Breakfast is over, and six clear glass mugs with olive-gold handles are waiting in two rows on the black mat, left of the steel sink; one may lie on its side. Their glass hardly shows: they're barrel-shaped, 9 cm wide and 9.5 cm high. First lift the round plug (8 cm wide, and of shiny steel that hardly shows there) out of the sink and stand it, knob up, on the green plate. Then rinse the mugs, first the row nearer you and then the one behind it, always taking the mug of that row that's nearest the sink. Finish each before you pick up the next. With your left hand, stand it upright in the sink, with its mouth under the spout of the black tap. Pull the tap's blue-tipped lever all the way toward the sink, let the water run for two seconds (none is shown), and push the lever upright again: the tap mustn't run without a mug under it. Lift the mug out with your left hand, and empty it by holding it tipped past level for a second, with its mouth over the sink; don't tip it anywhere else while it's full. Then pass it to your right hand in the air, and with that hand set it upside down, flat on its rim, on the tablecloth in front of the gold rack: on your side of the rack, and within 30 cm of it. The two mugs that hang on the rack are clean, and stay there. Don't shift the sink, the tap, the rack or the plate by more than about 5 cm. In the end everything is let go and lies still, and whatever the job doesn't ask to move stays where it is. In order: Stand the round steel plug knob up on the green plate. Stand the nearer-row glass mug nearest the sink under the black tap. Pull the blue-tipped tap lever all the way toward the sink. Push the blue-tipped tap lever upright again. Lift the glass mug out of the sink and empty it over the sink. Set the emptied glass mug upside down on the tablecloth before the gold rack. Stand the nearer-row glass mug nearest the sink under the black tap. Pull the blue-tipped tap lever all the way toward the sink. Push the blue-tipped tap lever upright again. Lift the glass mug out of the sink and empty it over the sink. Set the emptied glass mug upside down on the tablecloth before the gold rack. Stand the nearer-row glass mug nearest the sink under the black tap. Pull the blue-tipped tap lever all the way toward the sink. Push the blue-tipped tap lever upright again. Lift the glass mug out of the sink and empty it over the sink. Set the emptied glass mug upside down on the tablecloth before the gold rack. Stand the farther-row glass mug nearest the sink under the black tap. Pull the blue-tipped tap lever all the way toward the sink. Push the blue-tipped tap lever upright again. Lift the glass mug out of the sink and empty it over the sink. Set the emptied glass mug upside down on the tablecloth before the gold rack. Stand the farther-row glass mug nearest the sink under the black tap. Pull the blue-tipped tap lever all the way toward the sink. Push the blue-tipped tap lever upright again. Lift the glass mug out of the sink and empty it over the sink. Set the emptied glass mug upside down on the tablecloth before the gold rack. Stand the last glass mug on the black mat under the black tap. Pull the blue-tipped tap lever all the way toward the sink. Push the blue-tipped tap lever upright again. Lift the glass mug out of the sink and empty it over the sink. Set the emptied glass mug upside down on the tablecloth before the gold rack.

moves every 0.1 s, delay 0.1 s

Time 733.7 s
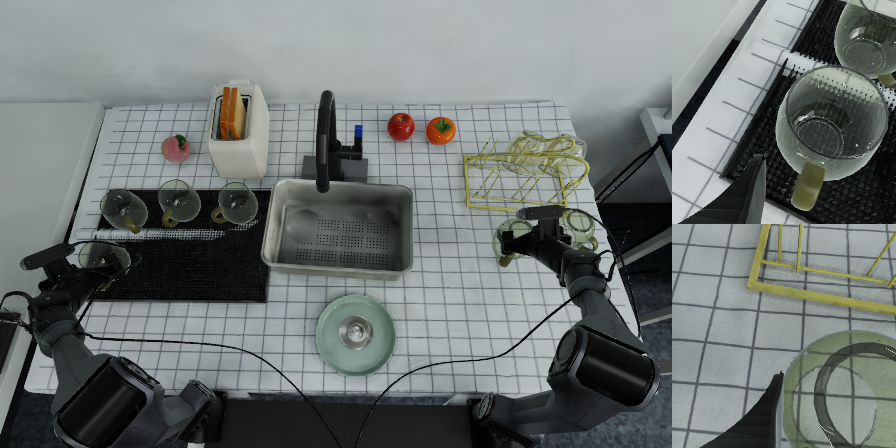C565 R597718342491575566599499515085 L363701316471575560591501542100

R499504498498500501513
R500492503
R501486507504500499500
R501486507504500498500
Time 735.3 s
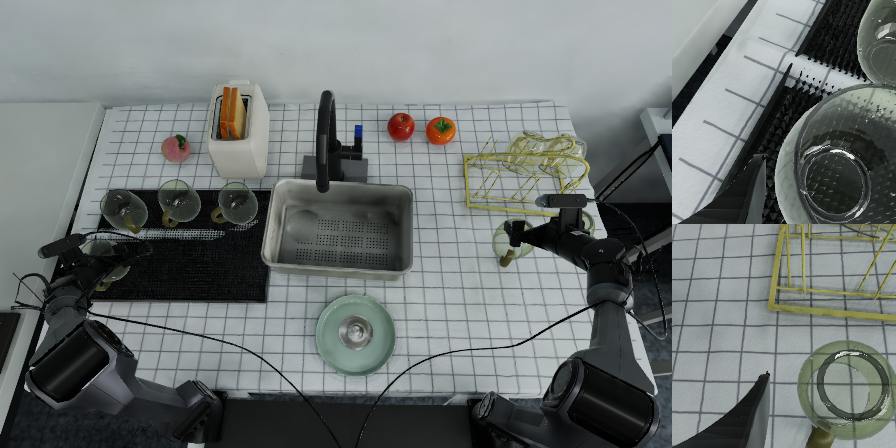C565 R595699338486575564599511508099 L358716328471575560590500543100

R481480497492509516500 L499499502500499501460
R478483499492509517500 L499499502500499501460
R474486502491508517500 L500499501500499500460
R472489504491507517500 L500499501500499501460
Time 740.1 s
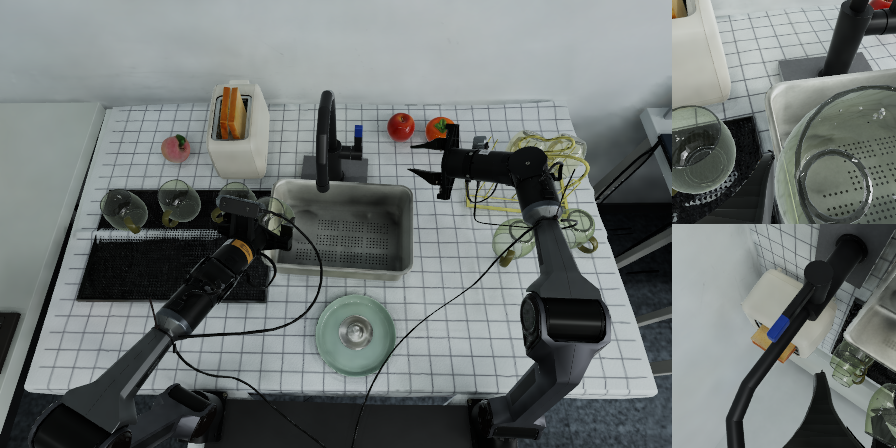C565 R531674367426546549490564424039 L462685335525560576596496472090

R484501515493505512500 L536512515502508499490
R485502515493504512500 L533515514500507499490
R485502515493504511500 L531518513499506499490
R489502511495503508500 L523509510500505498490
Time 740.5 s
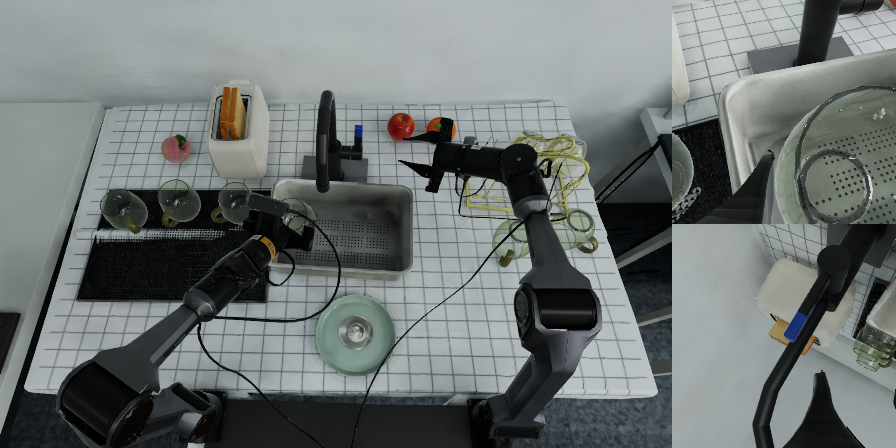C565 R527674371424540550478557421039 L472695338529563572594497465090

R489502511495503508500 L522510510499504499490
R488502512494504510500 L523514510498502500490
R487503514493504511500 L525520511497502501490
R489503511495503509500 L518513508
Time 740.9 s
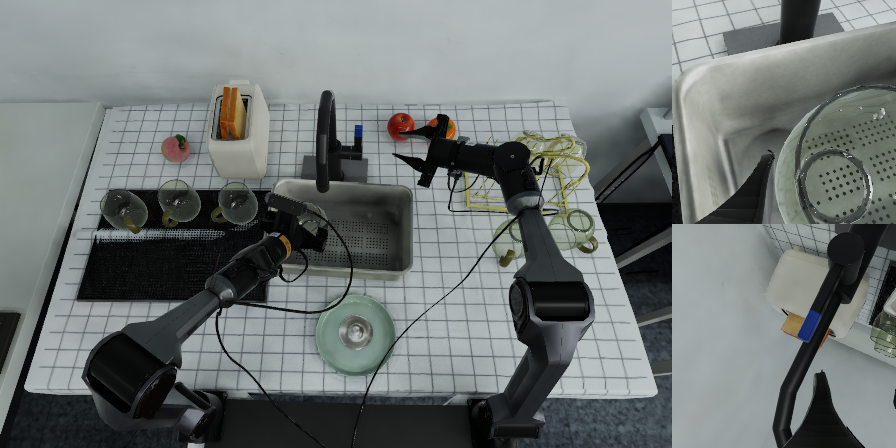C565 R524674375422536551470550419039 L479704341530568567592497462090

R490503510495503508500 L514511508498499502490
R491502510496503508500 L513509508499498502490
R491502510495502507500 L513509508499498502490
R491503509496502507500 L511508506499498502490
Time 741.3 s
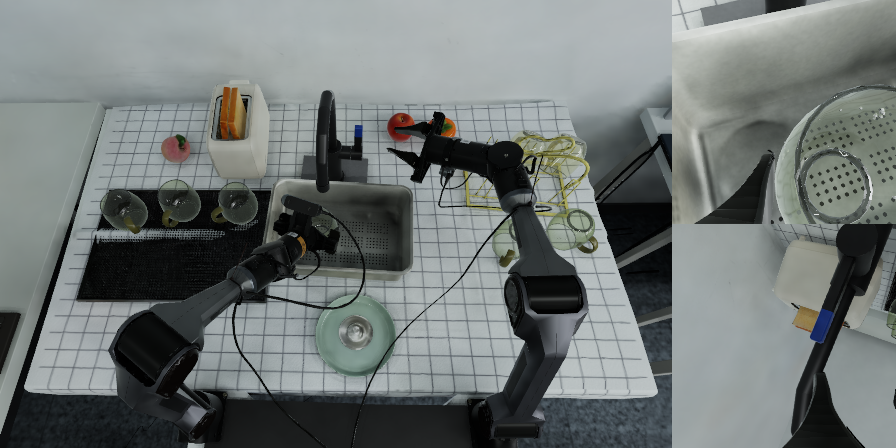C565 R522674378421531553463544418039 L484712342527572564593498462090

R493503507496502505500 L508503506
R493503506497501505500 L506500505501499501490
R493503506497501504500 L505498505
R494503505497501504500 L505497505501499501490
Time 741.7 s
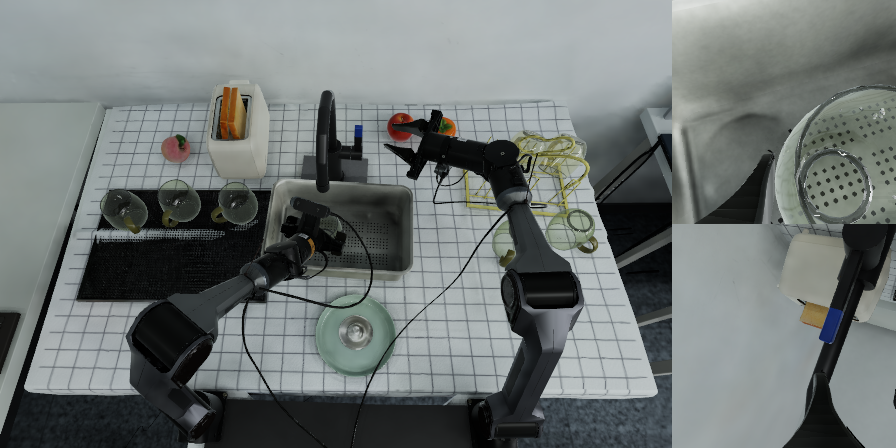C565 R521674380421529554459540418039 L486716343524575562593500463090

R494504505497501504500 L505497505
R494503505497501505500 L505497505502498501490
R494503504498501504500 L504497504
R494503504498501503500 L501498503
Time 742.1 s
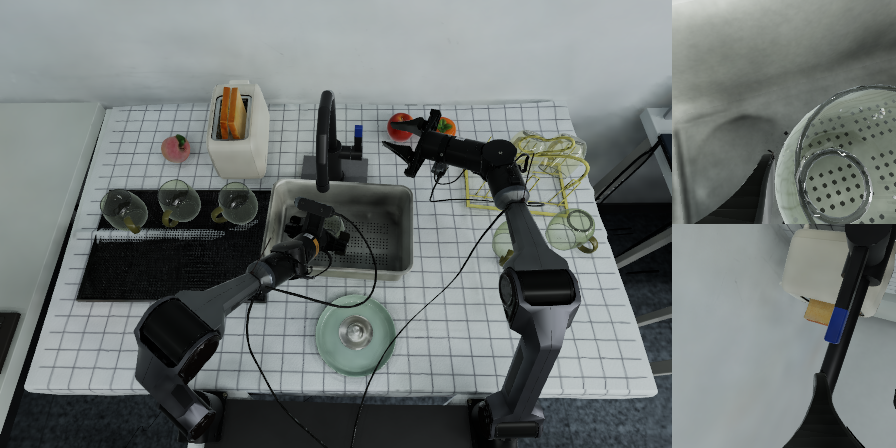C565 R520674381420527554457537418039 L488718343523575562593501464090

R494504504498501503500 L500499502
R495504504498501503500 L499499502
R496504503498500502500 L499499501
R497504502 L498499501
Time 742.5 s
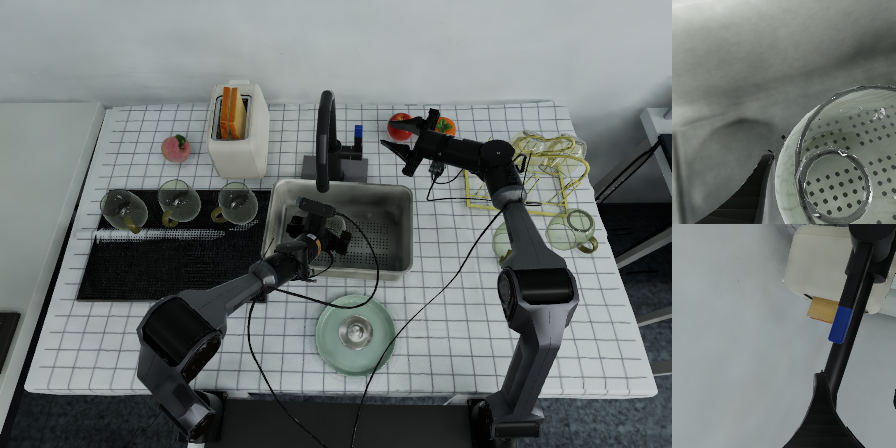C565 R519674382420526555455536418039 L489718344523574563594501465090

R497504501 L498499501
R497504501 L498499501
R497504501 L498499501
R497504501 L498499501
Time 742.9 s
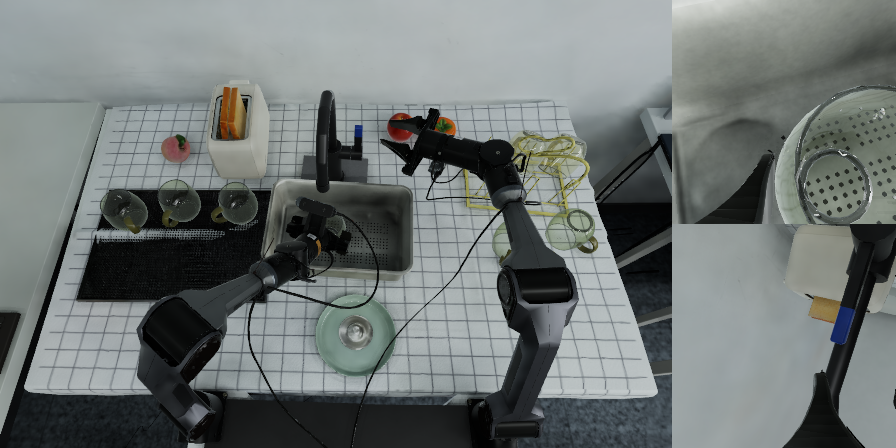C565 R519674383420526555455535418039 L489718344523574563594501465090

R498502500
hold
hold
hold
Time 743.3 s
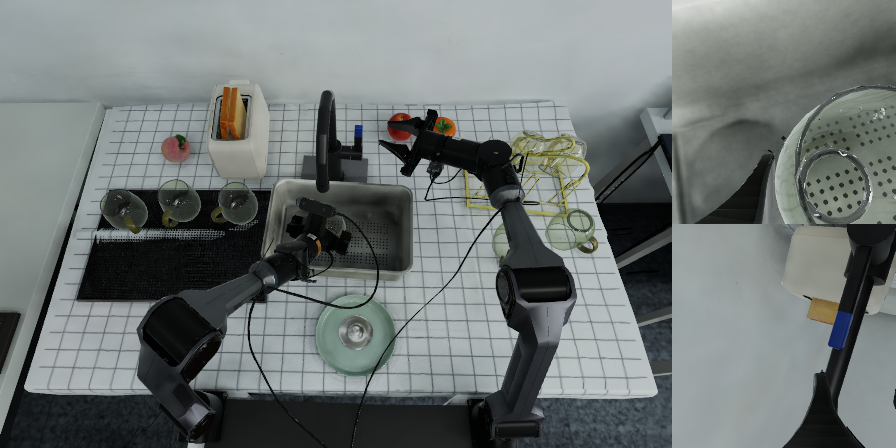C565 R518675383420526554455534417039 L489718344523574563594501465090

L500499500500500500514
L500499500500500500511
R496503503 L499496497500500500509
R492506505 L497492494
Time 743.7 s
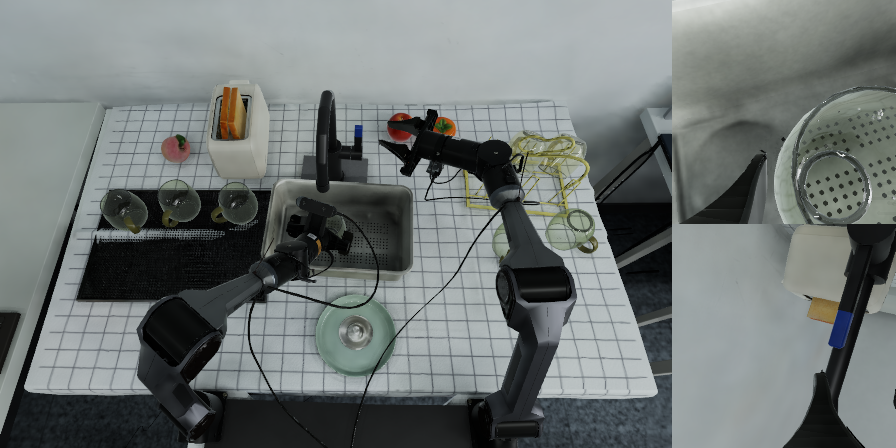C565 R518675383420526554455534417039 L489718344523574563594501465099

R482513511 L495482486
R474519516 L494475479
R470518518 L494479478
R470516517 L494486481
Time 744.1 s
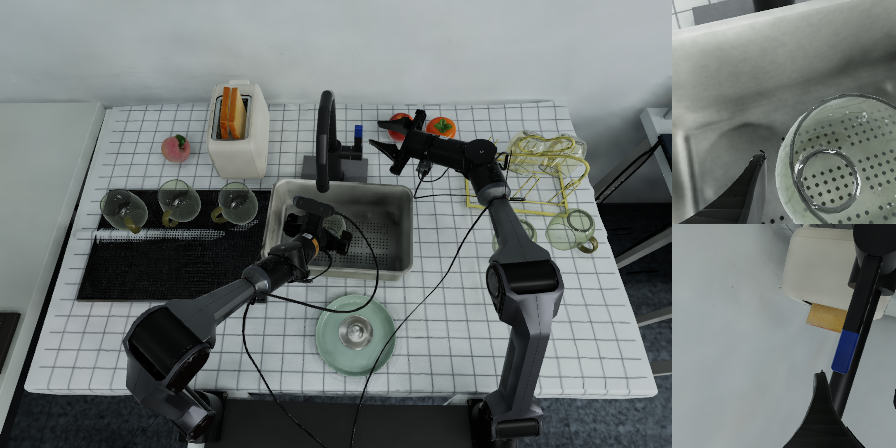C565 R512679386420526554455534417039 L488710341523573564594502465099

R474511511501501500500 L496495487
R476510505502500498500 L497500491
R483510495507498494500 L498503494
R487509487511496490500 L498504495
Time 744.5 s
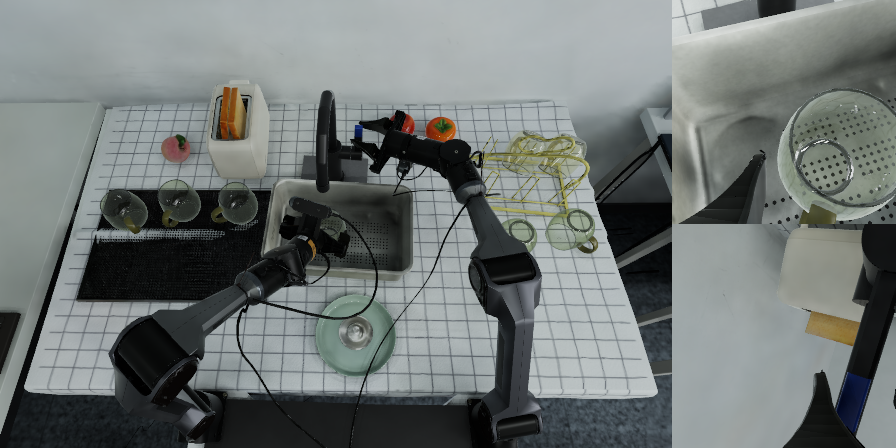C565 R503684390420526554455534417039 L487707339522573564594502465099

R492511480516494486500 L498504495
R492510474518491484500 L498504495
R491513470519489483500 L499503496
R490517469519488483500 L500501498
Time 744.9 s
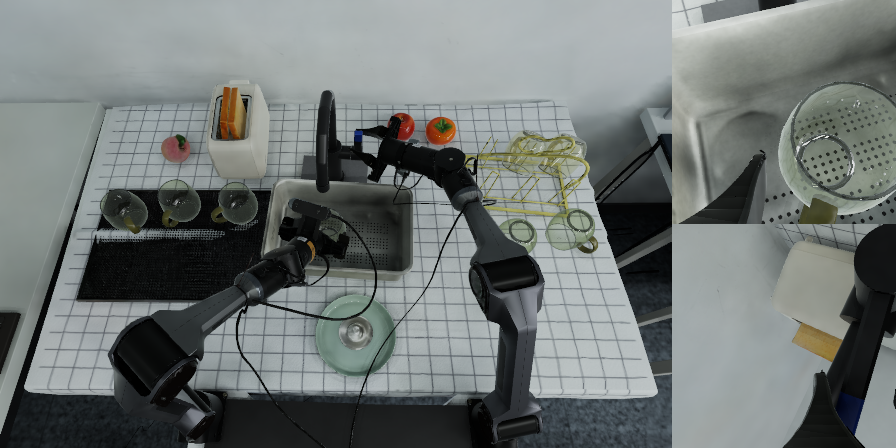C565 R502687386422529556464552423039 L486708338522574564594502465099

R490519471518487484500
R491518474516488486500
R493515478514490488500
R496512482512491490500
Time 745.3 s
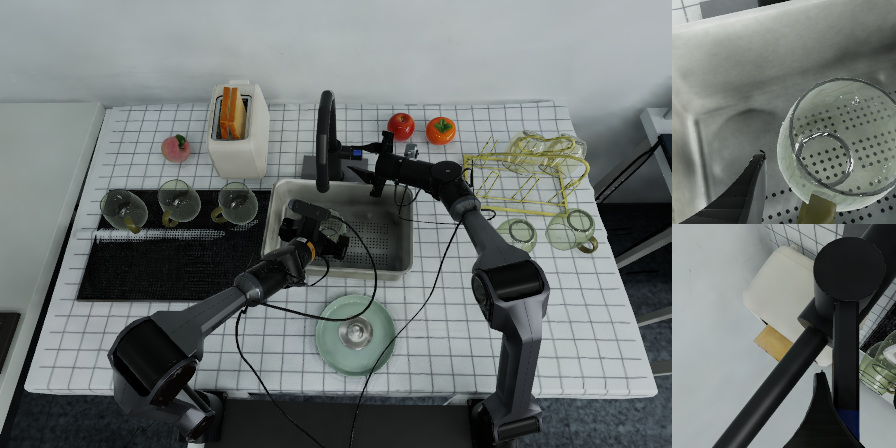C565 R500692379422533553482570431039 L486708337522574563594502465099

R497509486510492491500
R497509487509493492500
R497509487508493492500
R496509488506494493500
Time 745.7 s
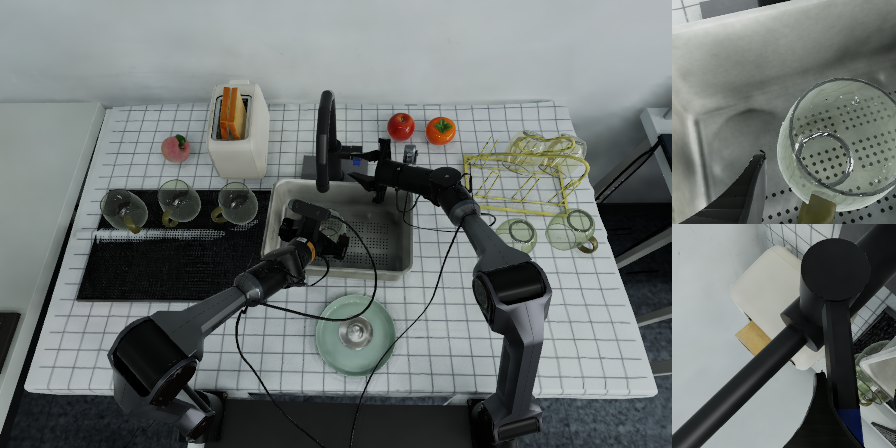C565 R500695377422534552492578438039 L486708337522574563594502465099

R496508488506494494500
R496509488506493494500
R496508488504494495500
R496506490502495497500
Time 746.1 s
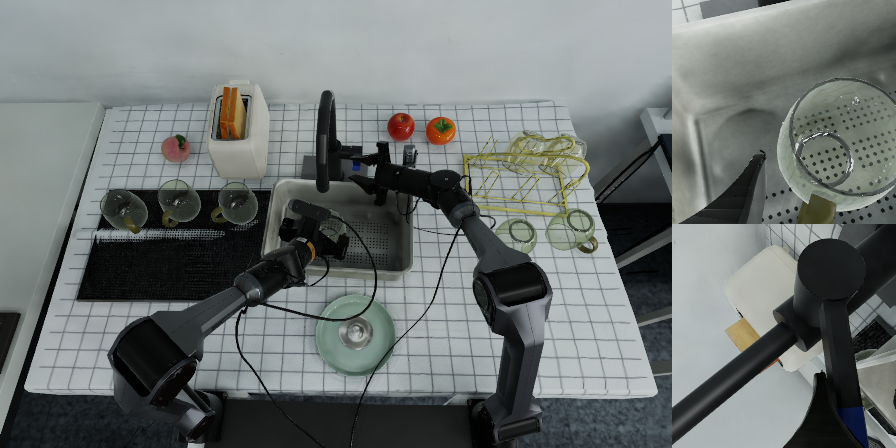C565 R500696376422535552499582443039 L486708337522574563594502465099

R496505490501496498500
R496505490500496498500
R496505490500496498500
R496504491500497498500
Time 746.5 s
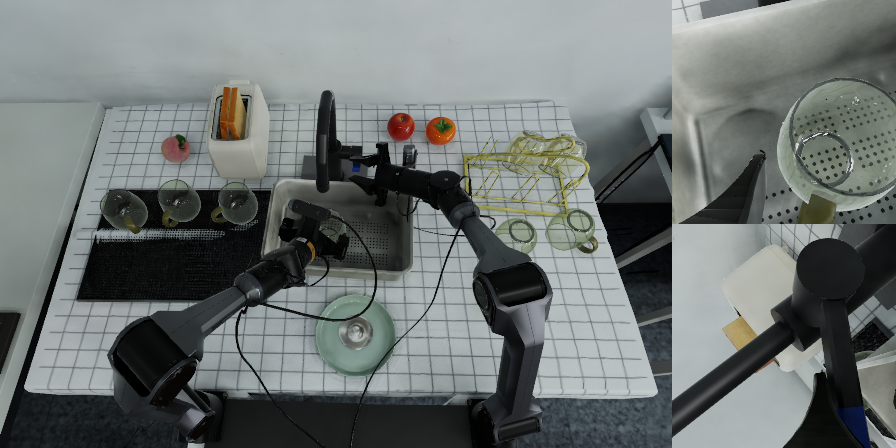C565 R500697375422535552500583444039 L486708337522574563594502465099

R496503492500497498500
R496502493500497499500
R497502494
R498502495
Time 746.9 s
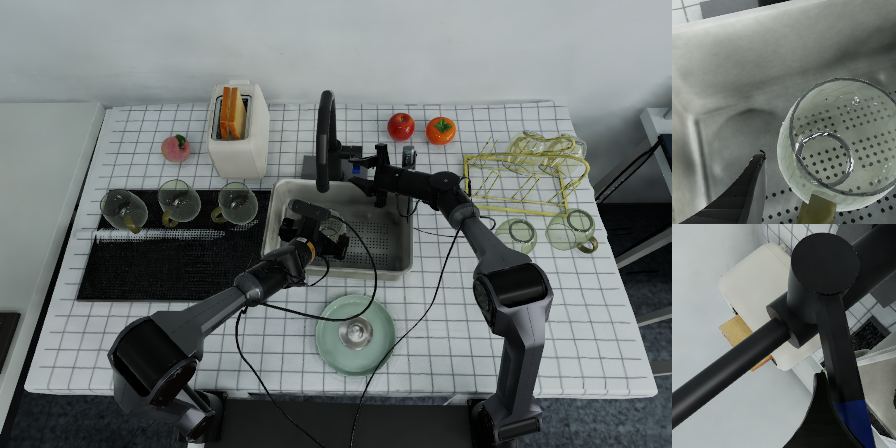C565 R500697375422536551501583444039 L486708337522574563594502465099

R498503496
R498503497
R498503497
R498503497
R498502497
R498502497
R498502497
R498502497
R498502497
R498502498
R498502497
R498502497
R498502498
R498502498
R498502498
R498502497
R498502498
R498502498
R498502498
R498502498
R498502498
R498502498
R498502498
R498502498
R499502498
R498502498
R498502498
R498502498
R498502498
R498502498
R498499500
R498495503
R497486509498500501500
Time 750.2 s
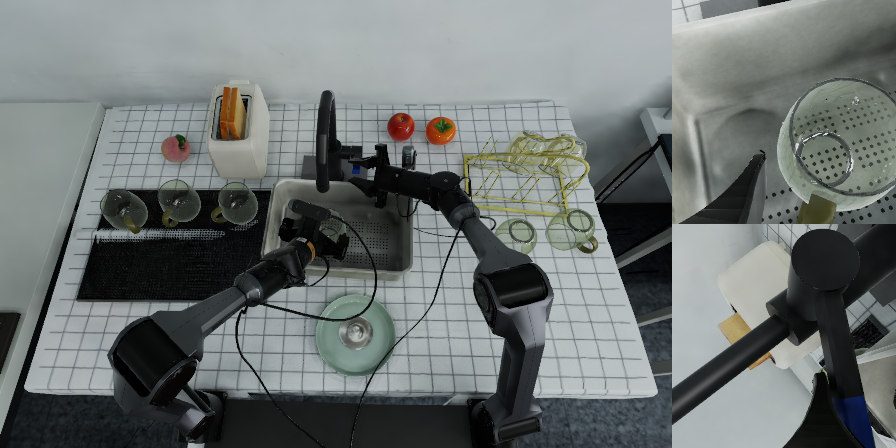C565 R500696374421536550502583444039 L486708337522574563594502465099

R498479517497502503500
R502473526494507507500
R509468534491512511500
R513466538488516514500
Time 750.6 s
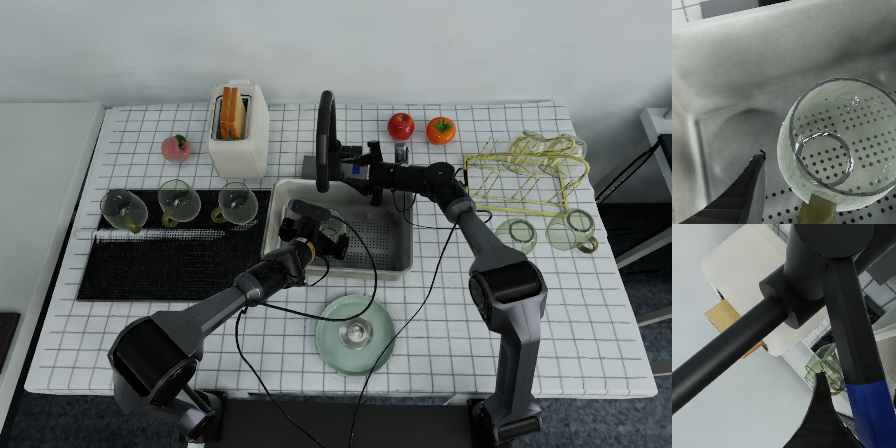C565 R496694374418538543504578438039 L486708337522574563594502465099

R516468539486517515500
R518471540485518516500
R520472542485519517500
R522473544485520518500 L501504503
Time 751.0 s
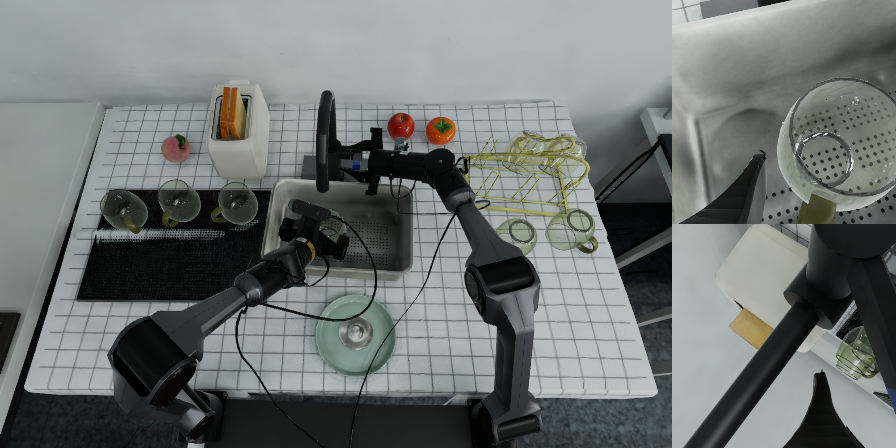C565 R495690379417535542489564424039 L486708337522574563594502465099

R524473545485520518500 L503507506
R524476544487519517500 L505512511
R525479541489518515500 L506515514
R525481538492516513500 L506515515
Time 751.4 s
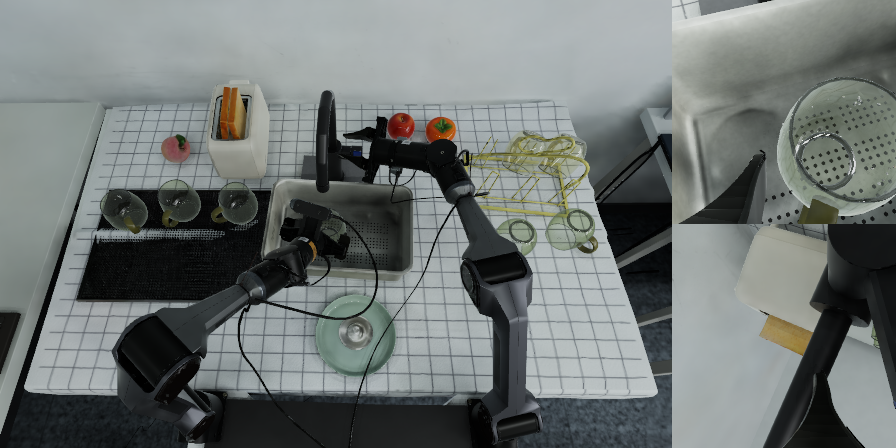C565 R496687385416531544473545415039 L487710339521575563594502465099

R524482533496514509500 L504510511
R524483531498513507500 L504508510
R524483529500513506500 L504508510
R524483528501513506500 L504509511
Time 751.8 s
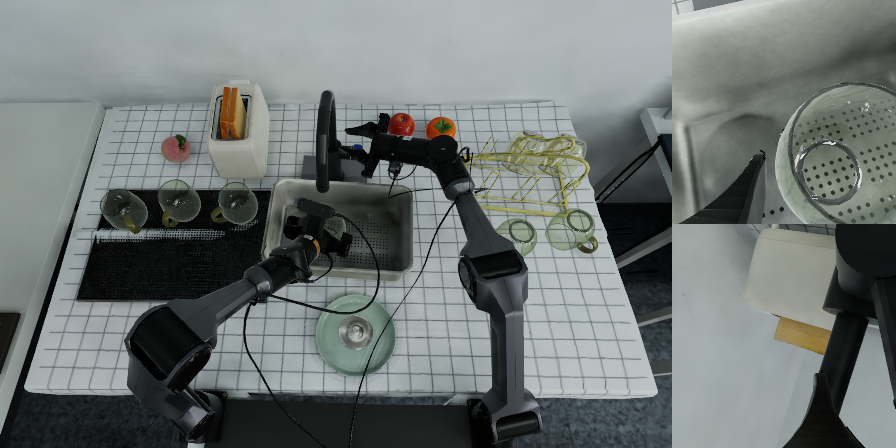C565 R496687388416530544467536413039 L488713341521575563594503465099

R524484528501513506500 L503509510
R524483529501513506500 L503507509
R524482528502512506500 L503507509
R523482527502512505500 L503507509
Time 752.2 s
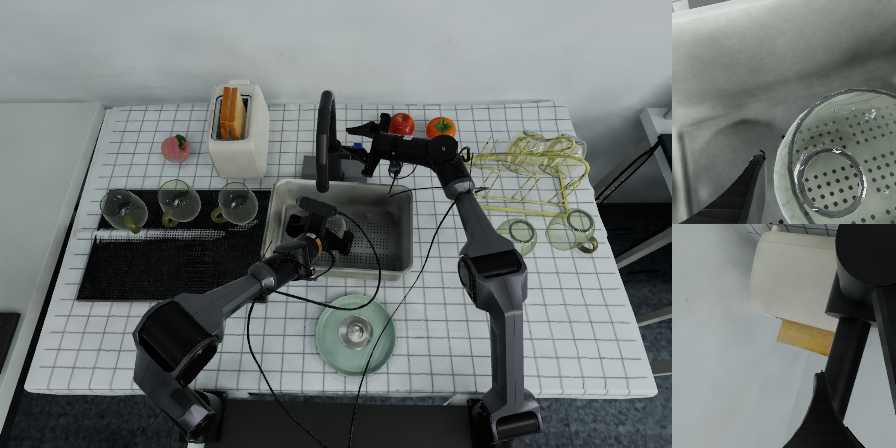C565 R497687388416530545465533412039 L489715343521575563594503465099

R523482526503512505500 L502506507
R523482526503512505500 L501504505
R523483526503512504500 L501503504
R521484523503511504500 L501503504
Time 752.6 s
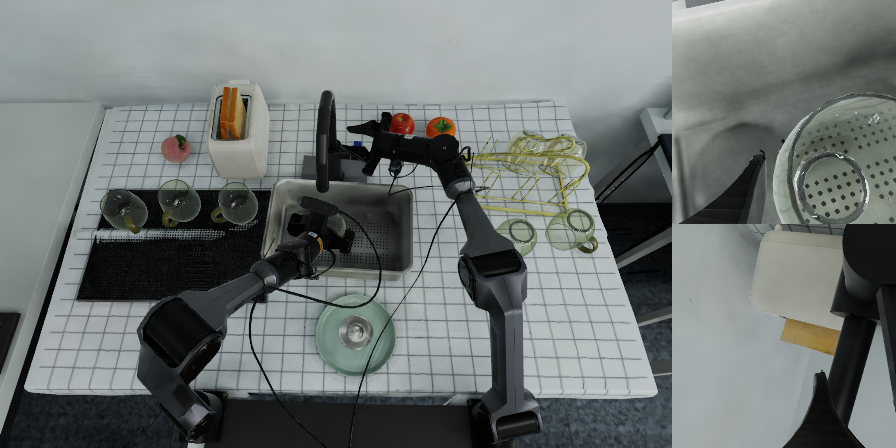C565 R498686390416529546463533413039 L489716344521574563594503465099

R516487517503508503500 L501503504
R511491512503506502500 L501502504
R508493508503504500500 L501502503
R506495505502502499500
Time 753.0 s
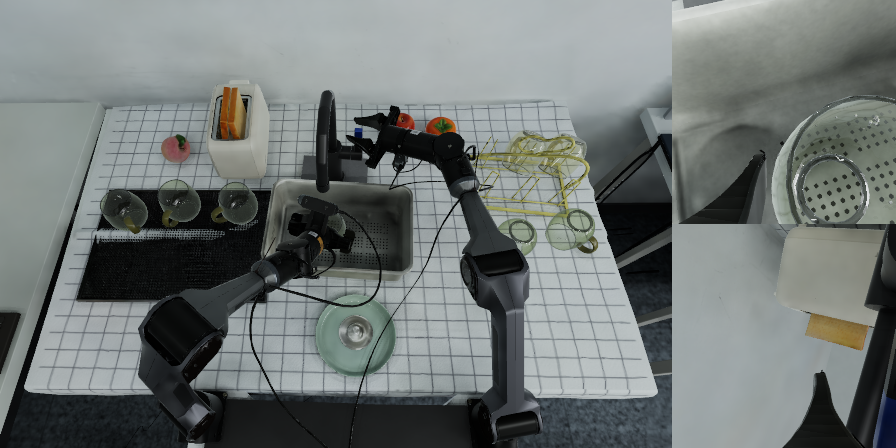C565 R501684394419526552456532416039 L489717345522574563594502465099

R504496502
R503498501
R503498501
R503498501
